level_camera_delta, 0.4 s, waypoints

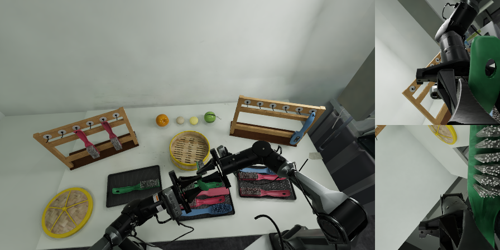R 37 629 268, -92 33 -23, 39 65 -65, 25. L 27 596 229, 92 -15 37, 37 66 -65, 28. Camera 926, -2 79 62, 100 2 0

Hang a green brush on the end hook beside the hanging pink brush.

R500500500500500500517 L500499499500500500484
